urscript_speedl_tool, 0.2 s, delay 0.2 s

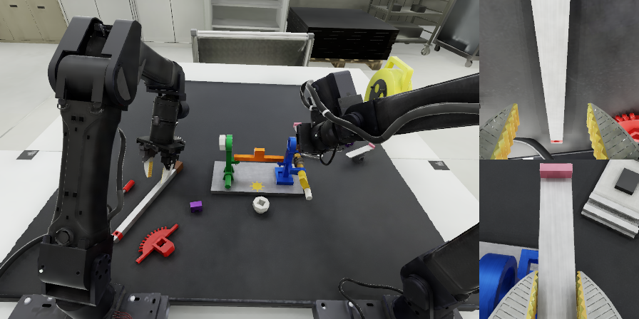R 183 381 515, -9 71 70, 99 -1 13, 20. L -197 467 468, -18 88 -44, 93 0 -38, 40. Camera 522, 2 65 76, 100 -4 0

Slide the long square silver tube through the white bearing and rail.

speedl(in_tool([0.000, 0.000, 0.000, 0.00, 0.00, 0.00]), a=5) # right
rq_move(255) # right
speedl(in_tool([-0.006, -0.001, 0.055, -0.01, -0.05, 0.01]), a=5) # left
rq_move(137) # left
